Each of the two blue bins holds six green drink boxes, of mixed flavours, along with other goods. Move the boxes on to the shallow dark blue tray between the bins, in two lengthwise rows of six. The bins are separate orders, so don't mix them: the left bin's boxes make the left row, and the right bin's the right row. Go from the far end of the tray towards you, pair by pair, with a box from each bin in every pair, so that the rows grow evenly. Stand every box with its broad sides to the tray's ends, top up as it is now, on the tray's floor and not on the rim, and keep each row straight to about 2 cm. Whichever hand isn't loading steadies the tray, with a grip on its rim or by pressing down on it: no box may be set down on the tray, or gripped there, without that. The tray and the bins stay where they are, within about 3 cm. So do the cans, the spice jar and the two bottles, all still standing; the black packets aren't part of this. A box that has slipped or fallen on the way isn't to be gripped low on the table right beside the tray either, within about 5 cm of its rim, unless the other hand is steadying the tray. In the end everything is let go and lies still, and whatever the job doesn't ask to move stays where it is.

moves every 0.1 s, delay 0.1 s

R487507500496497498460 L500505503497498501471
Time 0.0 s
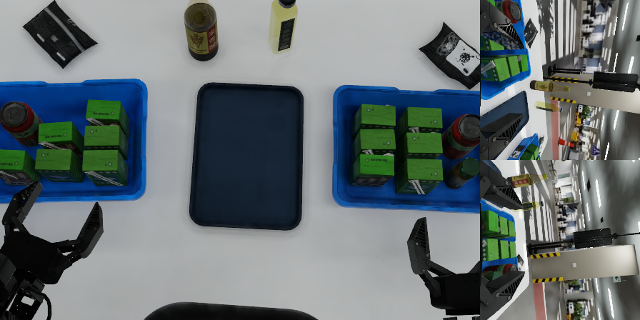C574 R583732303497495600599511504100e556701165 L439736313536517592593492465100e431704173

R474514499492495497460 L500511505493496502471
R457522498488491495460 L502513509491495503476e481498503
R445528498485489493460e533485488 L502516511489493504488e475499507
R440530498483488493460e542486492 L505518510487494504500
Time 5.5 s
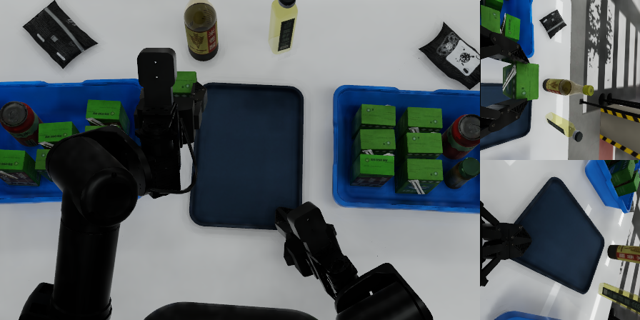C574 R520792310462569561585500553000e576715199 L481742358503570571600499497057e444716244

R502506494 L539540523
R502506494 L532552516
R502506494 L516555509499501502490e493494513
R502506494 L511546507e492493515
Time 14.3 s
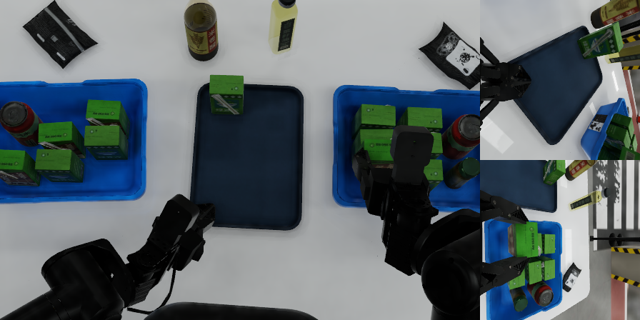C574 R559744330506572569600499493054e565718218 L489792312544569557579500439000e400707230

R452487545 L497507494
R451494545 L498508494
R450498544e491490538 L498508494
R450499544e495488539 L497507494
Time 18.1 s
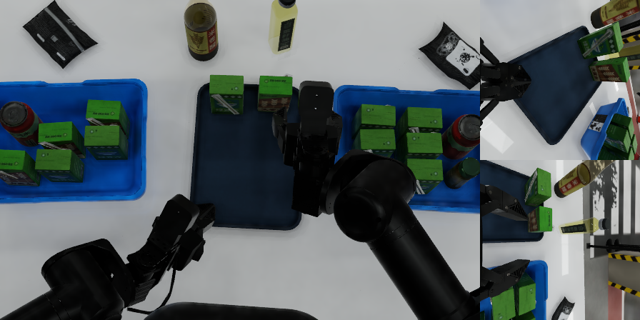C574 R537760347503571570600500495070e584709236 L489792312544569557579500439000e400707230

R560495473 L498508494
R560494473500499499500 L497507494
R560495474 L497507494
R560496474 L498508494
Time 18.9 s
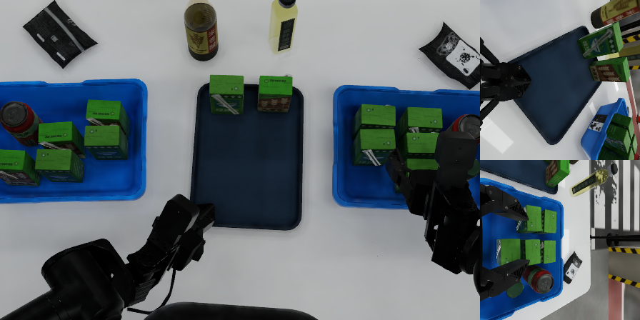C574 R582759328502571571600500497070e614689211 L489792312544569557579500439000e400707230

R514508493 L498508494
R507503497 L498507494
L497507494
L498508494
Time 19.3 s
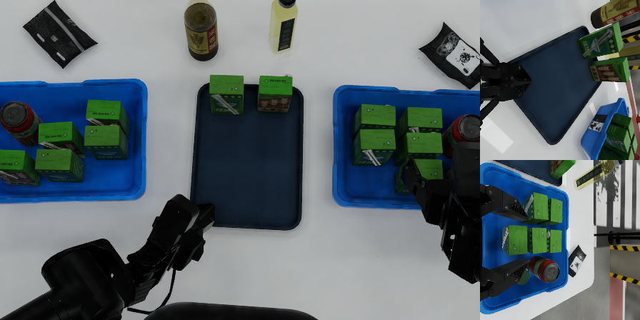C574 R585761326503571570600500496070e615688208 L489792312544569557579500439000e400707230

L498508494
L497507494
L498507494
L498508494
R500511500 L498508494
R499521500500501500500 L497507494
R498526498 L498507494
R498524500 L498508494
R500522500 L498508494
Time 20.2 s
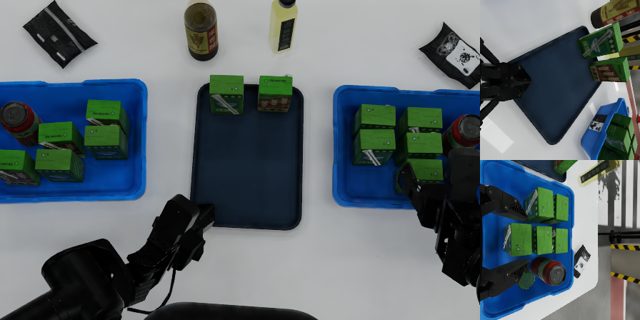C574 R585770326504571570600499496070e612691208 L489792312544569557579500439000e400707230

R499521500 L498507494
R499512500 L497507494
R499504500 L497508494
L498508494
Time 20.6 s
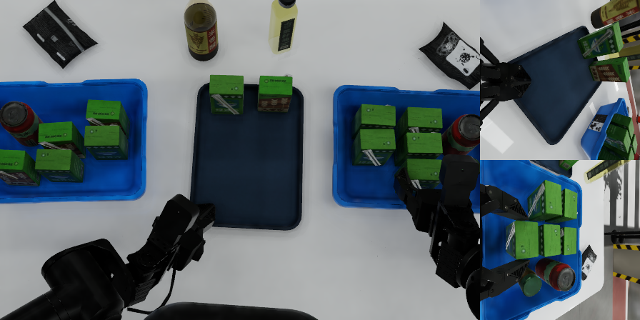C574 R585775326503571570600499496070e610694208 L489792312544569557579500439000e400707230

L498507494
L497507494
L498508494
L498508494
L497507494
L497507494
R500500500500500500474 L498508494
R500499500500500500474 L498508494
R500499500500500500480 L497507494
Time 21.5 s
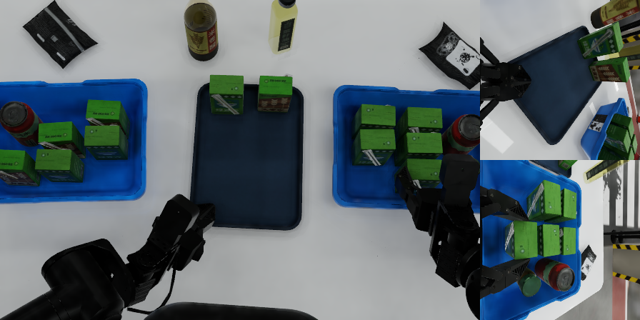C574 R585775326503571570600500496059e610694208 L489792312544569557579500439000e400707230

R500500500500500500487 L497507494
R499487498500500500488 L498508494
R498473497500500500489 L498508494
R485455500501500500489 L498507494
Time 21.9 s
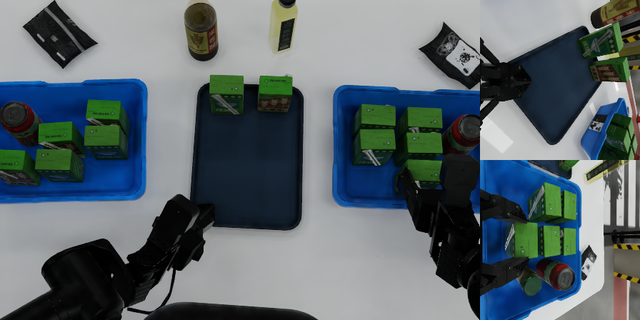C574 R584771325503572569600500495057e611692208 L489792312544569557579500439000e400707230

R472446501 L497507494
R461442502 L497508494
R460441504 L498508494
R452451514 L498507494
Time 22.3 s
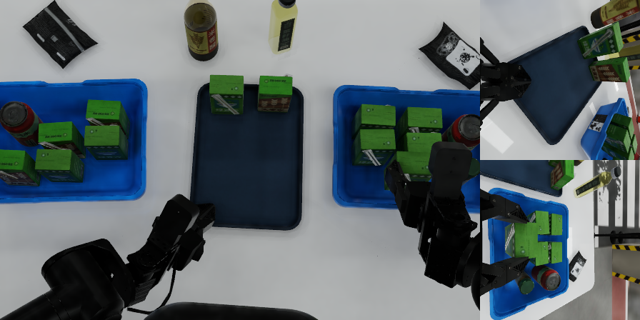C574 R571750323504573569600499494057e611693213 L489792312544569557579500439000e400707230

R446462523 L498507494
R441479531 L498508494
R442491537e453531549 L498508494
R442497537e449525547 L497507494
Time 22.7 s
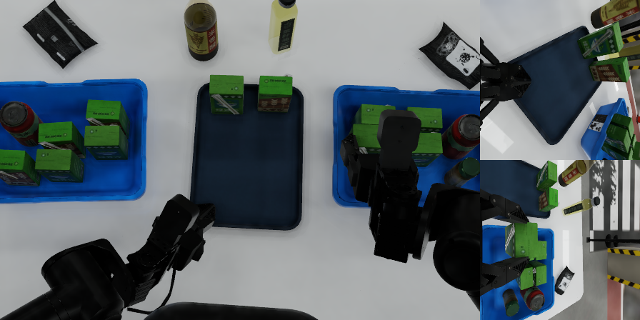C574 R549742334504571570600499495057e598702228 L489792312544569557579500439000e400707230

R441497537 L497507494
R445508536 L498508494
R448520533 L498508494
R461540523 L498507494
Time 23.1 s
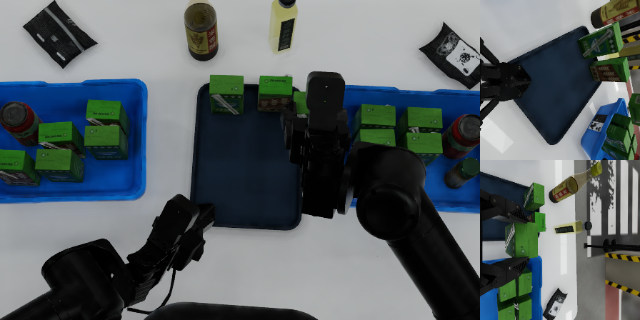C574 R527746349504571570600500495057e580709243 L489792312544569557579500439000e400707230

R472552516 L497507494
R486553509 L497508494
R489544507 L498508494
R496532510 L498507494
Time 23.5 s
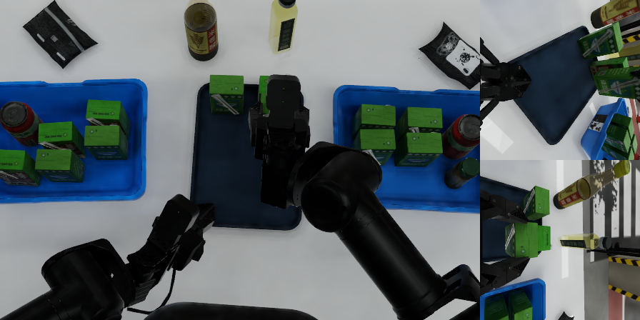C574 R518767354503571570600500495057e571710246 L489792312544569557579500439000e400707230

R499525510 L497507494
R501515507 L498508494
R501509503 L498508494
R499502502 L497507494
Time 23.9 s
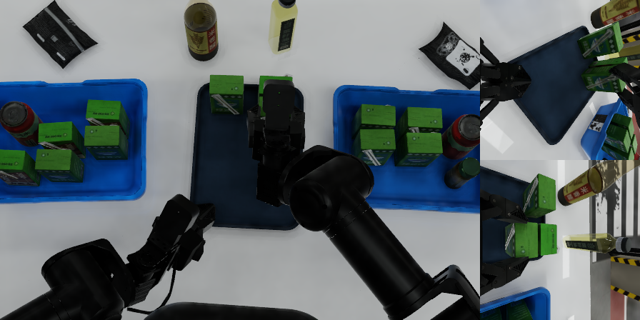C574 R518775356503571570600500495057e568711247 L489792312544569557579500439000e400707230

L497507494
Re503498503 L498508494
Re503498503 L498508494
L497507494
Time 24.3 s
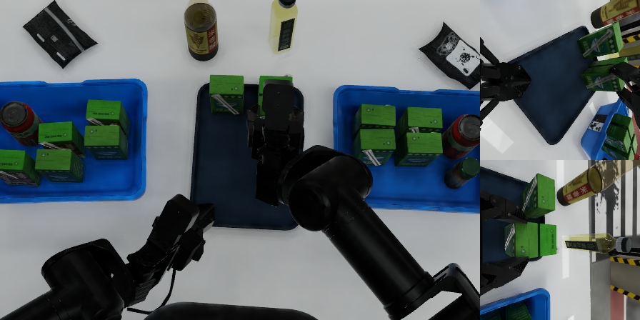C574 R518774357504571570600500495056e568710248 L489792312544569557579500439000e400707230

L497507494
L498508494
L498508494
R500500500500501500516 L497507494
R500500500500501500516 L497507494
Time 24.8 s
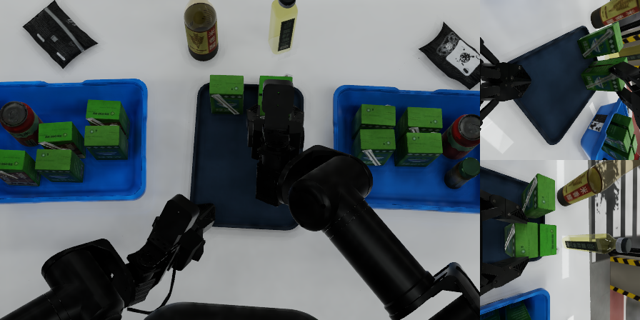C574 R518775357504571570600500495058e568710248 L489792312544569557579500439000e400707230

R500500500500500500512 L498508494
R500500500500500500505 L498508494
R500491491 L497507494
R500483482e515500492 L498507494
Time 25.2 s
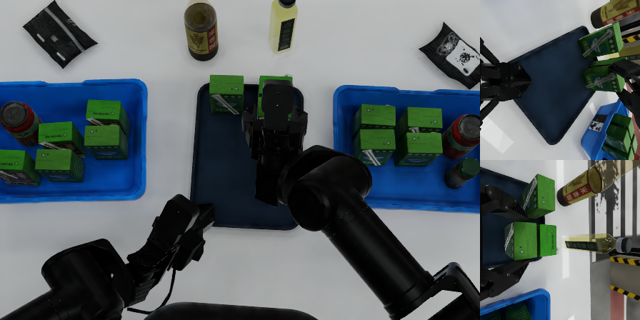C574 R518773355504571570600500495071e569710247 L489792312544569557579500439000e400707230

R499481480e516500491 L498508494
R498483482 L498508494
R498491489 L497507494
R500498496 L497507494
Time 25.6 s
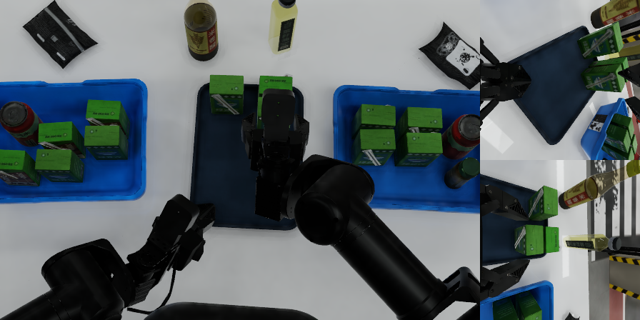C574 R517766349503571571600500495071e573710245 L489792312544569557579500439000e400707230

R502501499 L498508494
L498508494
L497507494
L498507494
L498508494
L498508494
R499501495500498500460 L497495495498500502540
R499501490500496500460 L497483496498500502540
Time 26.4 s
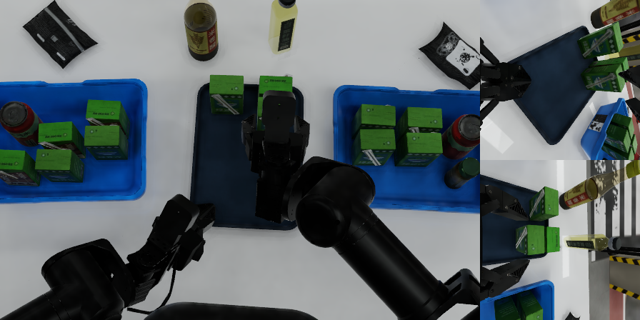C574 R518766348503571571600500496063e575710243 L488792311543571556579500439007e398706230

R498503483500494500460 L491462492500495500540
R498505479500492500460 L484448487501491499540
R499509473500490500468 L481444485500491499534
R500511470500488500480 L480441491500490500522
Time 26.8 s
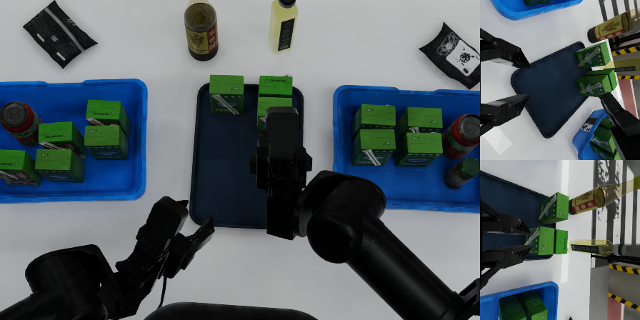C574 R518768340495571571600500507004e582710239 L481774306536571560586500449061e391700226

R500515468500487500500 L470448502501489500510e480480486
R502516470500488500500 L461456509501488499500e479477487
R503518469499488500500 L449476518501487500500
R503518470500488499500 L445489525501489500500
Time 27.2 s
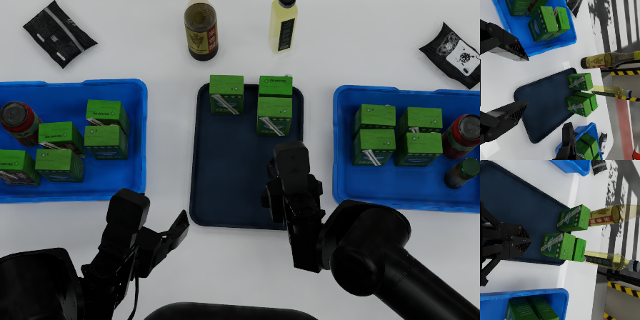C574 R518775328482571568597500525000e592706232 L465756310525570567594500465070e381690223

R503519470500488499500 L442499526500489501500
R502519469499487500500 L441501529500489501500
R503518471500488500500 L441503528500489501500
R503517473500489500500e513493486 L440503529501489501500
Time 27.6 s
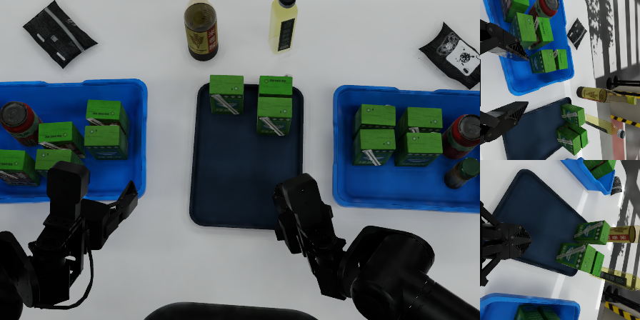C574 R520782316471570565591499542000e600702227 L441756321514570570598500480070e375681222

R502515475499491500500 L444509526500489501500e497495497
R503512481499493500500 L445513525500489501500e502504497
R501508488500495500500 L460513517499492500500
R501506491500497500500 L473511512500494500500
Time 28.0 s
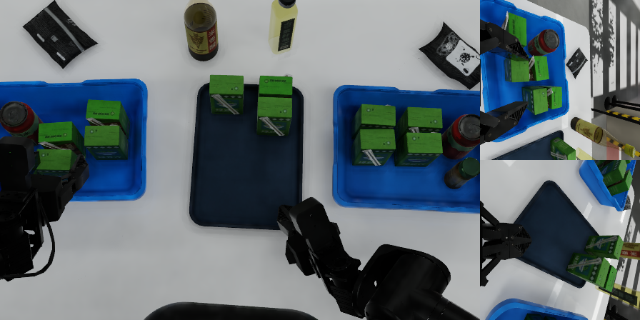C574 R521787309464571561586500552000e604700224 L421760331504571571600500494070e374678222

R500503494 L488506506
R501502498 L496502502
hold
hold
